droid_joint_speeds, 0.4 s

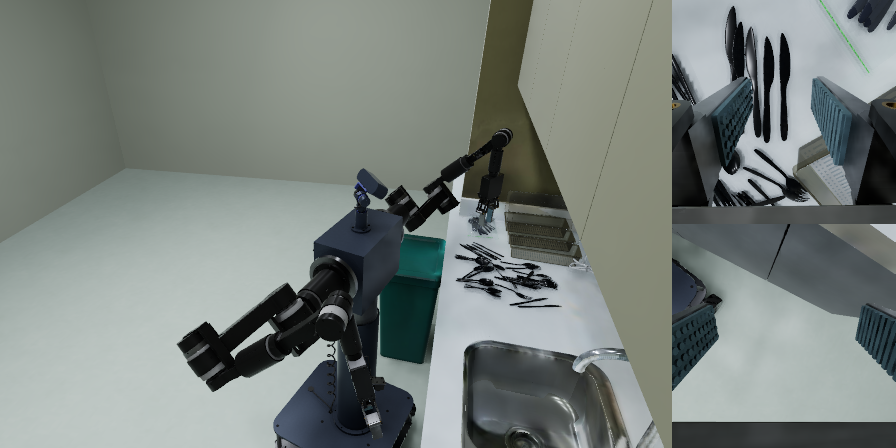R joints 42 -16 -121 98 116 -24, 344 -493 63, 27 2 -96, 63 -76 16, 84. L joints -45 7 -85 88 -135 20, 343 587 128, 1 0 -100, 39 92 0, 40. Torso joints 97. Base. Head 47 35. Camera 629 -1169 1005, -44 76 -47, 87 50 0

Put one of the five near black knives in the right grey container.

[0.00, 0.00, 0.00, 0.00, 0.00, 0.00, 0.00, 0.14, -0.16, -0.18, 0.01, 0.14, 0.01, 0.50, 0.000, 0.000, 0.000, 0.000, 0.00, 0.00]
